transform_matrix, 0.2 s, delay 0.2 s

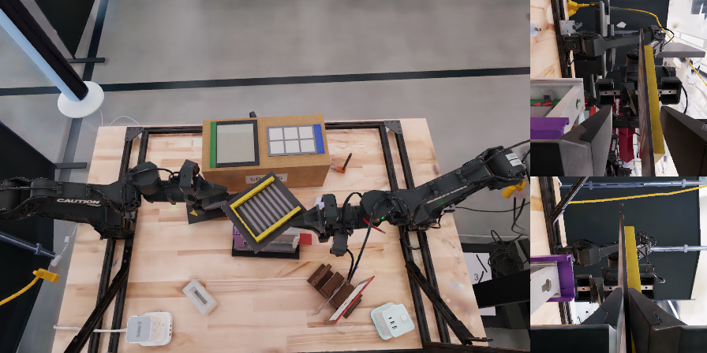R -68 -64 274, -6 100 -5, 5 5 100, 3. L 22 111 250, -6 -100 0, 1 0 100, 33. Camera -291 9 1034, 41 -1 -91, -3 -100 -1
right matrix: -0.997 0.048 -0.056 -0.068 -0.053 0.049 0.997 -0.064 0.050 0.998 -0.046 0.274; gripper: 0.003
left matrix: 0.998 0.009 -0.055 0.022 -0.055 0.001 -0.998 0.111 -0.009 1.000 0.001 0.250; gripper: 0.033

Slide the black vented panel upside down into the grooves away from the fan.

right matrix: -0.998 0.026 -0.055 -0.066 -0.054 0.035 0.998 -0.062 0.027 0.999 -0.034 0.265; gripper: 0.000
left matrix: 0.999 0.009 -0.054 0.022 -0.054 0.002 -0.999 0.111 -0.009 1.000 0.003 0.250; gripper: 0.032
